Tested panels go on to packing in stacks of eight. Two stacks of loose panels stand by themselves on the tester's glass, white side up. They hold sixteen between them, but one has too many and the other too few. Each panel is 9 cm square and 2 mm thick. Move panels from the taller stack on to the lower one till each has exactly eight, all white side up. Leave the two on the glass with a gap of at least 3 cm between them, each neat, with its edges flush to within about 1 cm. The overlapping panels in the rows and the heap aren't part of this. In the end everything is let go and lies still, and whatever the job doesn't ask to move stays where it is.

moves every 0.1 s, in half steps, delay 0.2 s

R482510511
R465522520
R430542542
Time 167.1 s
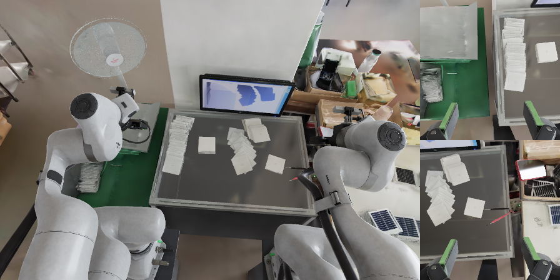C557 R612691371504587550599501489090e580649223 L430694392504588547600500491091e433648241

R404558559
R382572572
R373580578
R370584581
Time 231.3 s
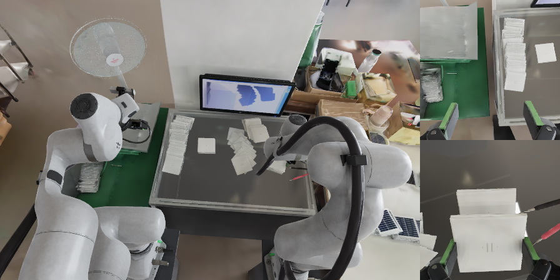C557 R593776396501600498593498463089e590627316 L430694392504588547600500491091e433648241

R497504507
R497504507
R497504507
R497504507
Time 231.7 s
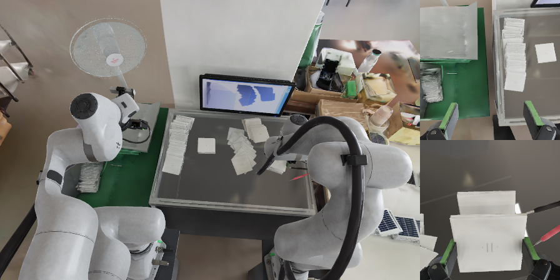C557 R593776396501600499593499464089e590628316 L430694392504588547600500491091e433648241

R497504505
R497504505
R497502505
R497502505
R497500505
R499500504
R499500504
R499500504
R499500504
R499500504
R499502504
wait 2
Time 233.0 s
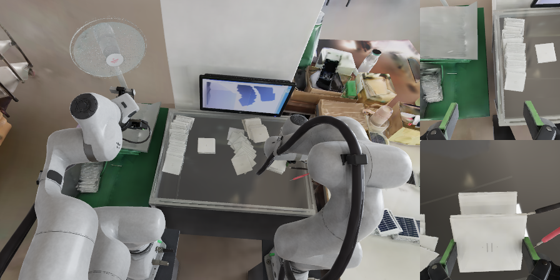C557 R593776397500600500593500464089e590628316 L430694392504588547600500491091e433648241

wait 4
R501510504
R503520508
R506532511500498500490
R506542513
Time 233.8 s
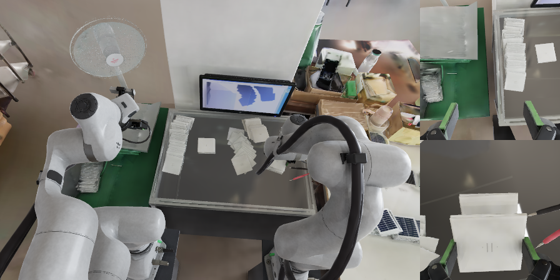C557 R593776397500600500593500464089e590628317 L430694392504588547600500491091e433648241

R508544513
R508542511
R508534509
R507528507
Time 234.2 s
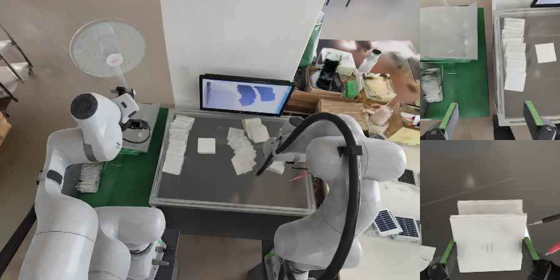C557 R593782399499600500593501464089e591630322 L430694392504588547600500491091e433648241

R509518505500496498490
R509512503
R511506502
R508502501
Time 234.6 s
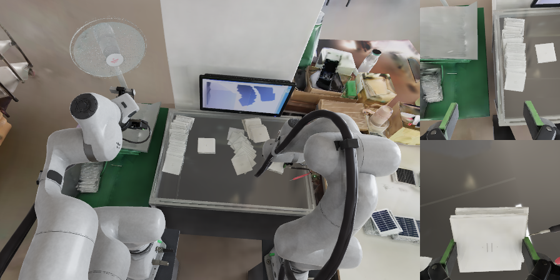C557 R593786400499600500593501464089e592633326 L430694392504588547600500491091e433648241

R508500501
R508500499
R508500499
R508500499
R508500499
R508500499
R508500499
R506500499
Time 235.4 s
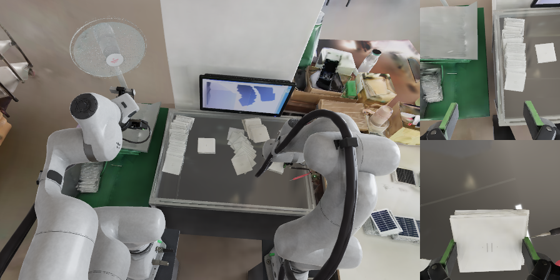C557 R593786400499600500594501465089e592633326 L430694392504588547600500491091e433648241

hold
hold
hold
hold
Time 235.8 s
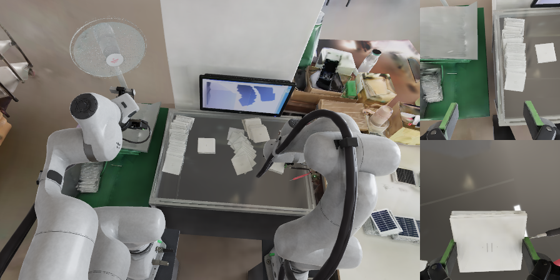C557 R595786400500600500594500466089e592633326 L430694392504588547600500491091e433648241

hold
hold
hold
hold
hold
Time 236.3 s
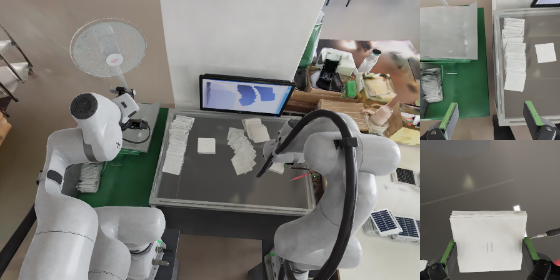C557 R594786400500600500594500466089e592633326 L430694392504588547600500491091e433648241

hold
hold
hold
R500500498500500500514
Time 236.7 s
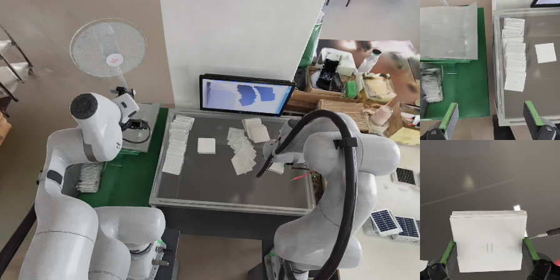C557 R594786400500600500594500466089e592633326 L430694392504588547600500491091e433648241

hold
hold
hold
hold
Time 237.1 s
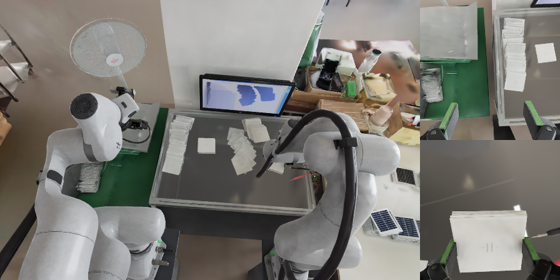C557 R594786400500600500594500465090e592633326 L430694392504588547600500491091e433648241

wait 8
R500490500
R500482500
R500470500
R500458500
R500434498
R499412494
R499408492
R496410490
